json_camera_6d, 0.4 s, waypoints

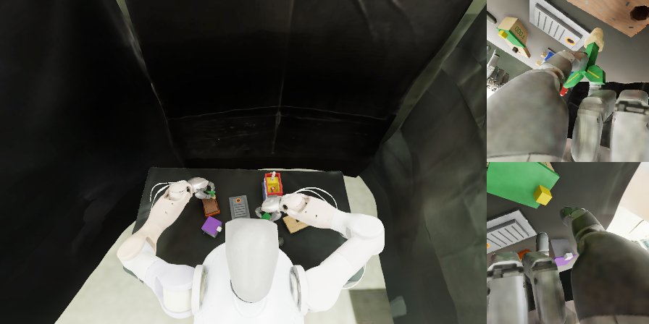R 105 289 1298, -19 69 70, 71 59 -38, 31, tips -47 -77 199, -43 -115 198, -22 -78 97, -3 -80 91, 16 -85 80. L -171 171 1380, 46 55 70, 16 -83 54, 8, tips -39 88 191, -39 104 191, -25 78 97, -3 80 93, 15 86 83. Camera 1352, -1 -56 -83
{"right": {"position": [0.105, 0.289, 1.298], "rotation": [0.674, -0.425, 0.604, 0.712, 0.590, -0.381], "gripper": 0.031, "thumb": [-0.047, -0.077, 0.199], "index": [-0.043, -0.115, 0.198], "middle": [-0.022, -0.078, 0.097], "ring": [-0.003, -0.080, 0.091], "little": [0.016, -0.085, 0.080]}, "left": {"position": [-0.171, 0.171, 1.380], "rotation": [-0.874, 0.137, 0.466, 0.158, -0.827, 0.539], "gripper": 0.008, "thumb": [-0.039, 0.088, 0.191], "index": [-0.039, 0.104, 0.191], "middle": [-0.025, 0.078, 0.097], "ring": [-0.003, 0.080, 0.093], "little": [0.015, 0.086, 0.083]}}

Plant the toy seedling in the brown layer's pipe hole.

{"right": {"position": [0.105, 0.289, 1.298], "rotation": [0.673, -0.425, 0.605, 0.713, 0.589, -0.380], "gripper": 0.033, "thumb": [-0.047, -0.077, 0.199], "index": [-0.043, -0.114, 0.198], "middle": [-0.022, -0.078, 0.097], "ring": [-0.003, -0.080, 0.091], "little": [0.016, -0.086, 0.080]}, "left": {"position": [-0.201, 0.164, 1.393], "rotation": [-0.937, -0.008, 0.350, 0.205, -0.824, 0.529], "gripper": 0.000, "thumb": [-0.039, 0.087, 0.191], "index": [-0.039, 0.104, 0.191], "middle": [-0.025, 0.078, 0.097], "ring": [-0.003, 0.080, 0.093], "little": [0.015, 0.086, 0.083]}}
